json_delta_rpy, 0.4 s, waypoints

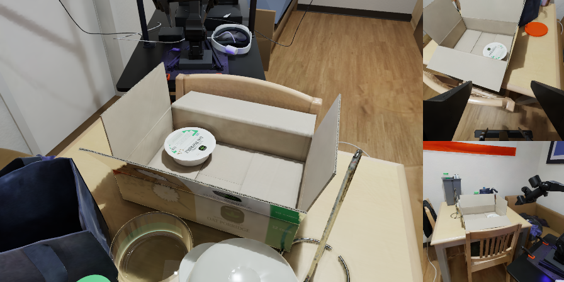R 360 -4 272, 73 3 -68, -3 -100 -7, 86. Camera 1230 71 562, -76 0 -65, 0 100 -1

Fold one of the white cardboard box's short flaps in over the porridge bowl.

{"arm": {"position": {"x": 60.9, "y": 2.7, "z": -106.6}, "rotation": {"roll": 25.1, "pitch": 14.7, "yaw": -2.8}}}
